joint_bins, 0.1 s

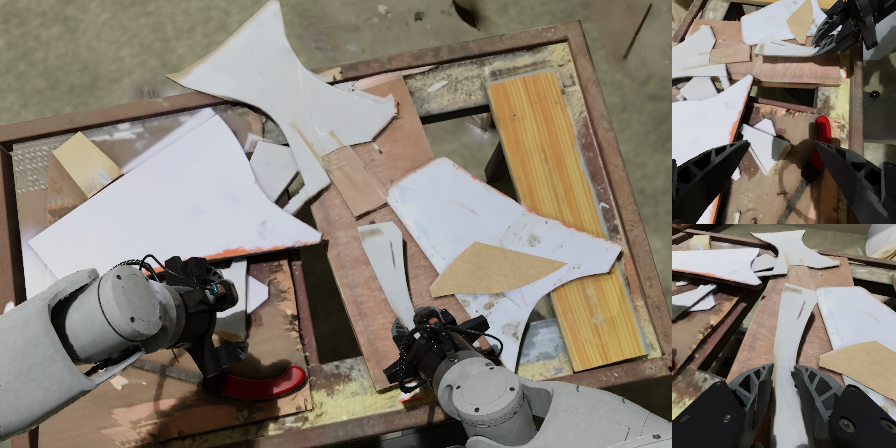R joints -104 -41 35 -112 47 10 -40, 248 -123 49, 62 19 -76, 29 -96 0, 25. L joints 29 -27 12 -113 -36 33 -21, 291 114 130, 7 -42 -90, -99 -17 0, 78. Camera 98 13 1205, 26 -5 -97, -19 -98 0

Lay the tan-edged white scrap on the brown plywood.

128 127 127 131 127 127 129 33 128 128 128 128 128 128 128 255
